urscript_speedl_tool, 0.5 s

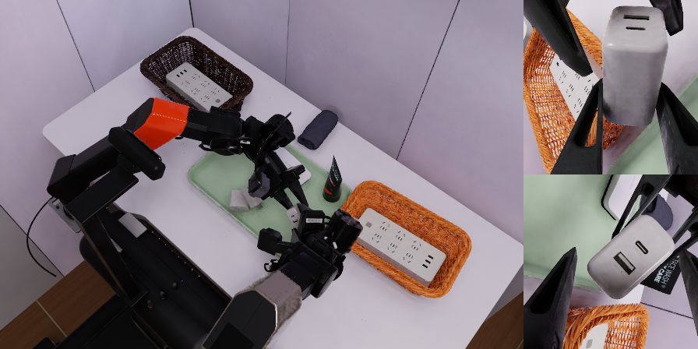R 76 959 509, -23 50 83, 15 -83 54, 63. L 84 972 542, 57 39 -72, -65 75 -11, 30. Camera 1115, 0 84 55, 100 0 0

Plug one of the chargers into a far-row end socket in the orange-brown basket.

speedl(in_tool([0.000, 0.000, 0.000, 0.00, 0.00, 0.00]), a=5) # right
rq_move(86) # right
speedl(in_tool([0.015, -0.008, 0.010, 0.00, 0.00, 0.00]), a=5) # left
rq_move(255) # left
